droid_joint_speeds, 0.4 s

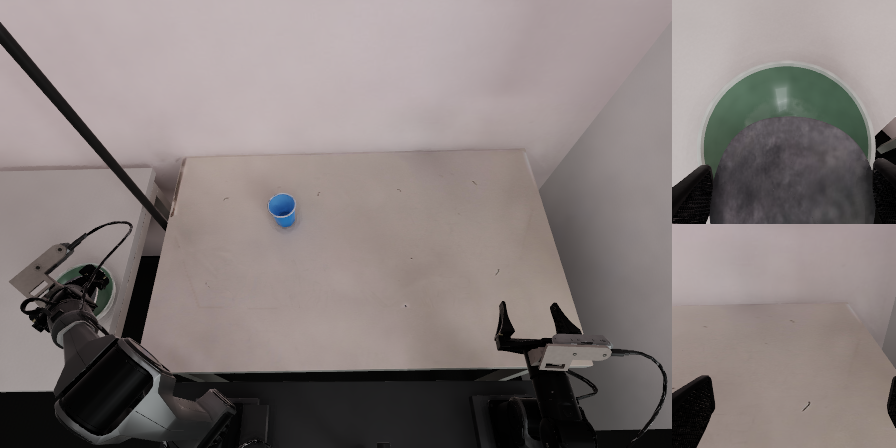R joints -3 -1 2 -3 13 0, 181 -306 159, 98 -6 -17, -6 -100 2, 94. L joints 53 92 -48 -6 12 7, 243 612 122, 39 51 -76, 79 -62 -1, 89. Camera -24 49 894, 48 1 -88, -1 -100 -2

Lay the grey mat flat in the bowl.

[0.00, 0.00, 0.00, 0.00, 0.00, 0.00, 0.00, 0.00, 0.00, 0.01, 0.01, -0.01, -0.02, 0.10]
